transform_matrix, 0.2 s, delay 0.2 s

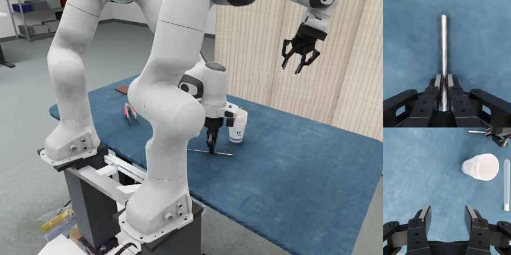R 592 -298 310, -19 24 -95, -44 85 30, 40. L 316 -159 20, 0 0 -100, -88 -48 0, 5. Camera -465 -772 664, 64 59 -48, 68 -74 0
right matrix: -0.880 -0.438 -0.185 0.592 -0.473 0.848 0.238 -0.298 0.053 0.297 -0.953 0.310; gripper: 0.040
left matrix: 0.483 -0.876 0.002 0.316 -0.876 -0.483 0.000 -0.159 0.001 -0.002 -1.000 0.020; gripper: 0.005

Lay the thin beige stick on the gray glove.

left matrix: 0.487 -0.874 0.001 0.318 -0.874 -0.487 0.006 -0.156 -0.005 -0.003 -1.000 0.039; gripper: 0.000
